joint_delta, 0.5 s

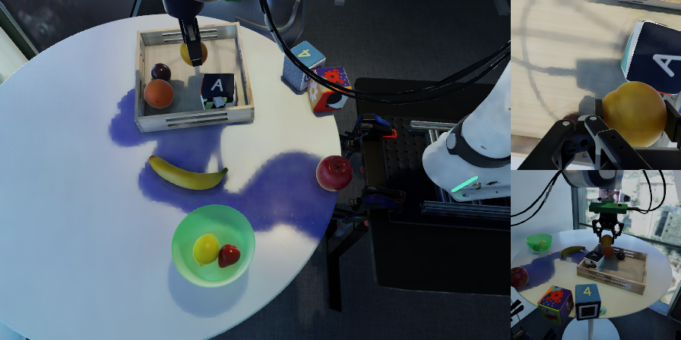R joints -10 22 -3 -102 0 125 -32, 635 -142 147, 0 -2 -100, -33 94 -2, 57. Camera 465 406 676, 2 -45 -89, -100 -7 1

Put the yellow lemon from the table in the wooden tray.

R484629494610526516526480
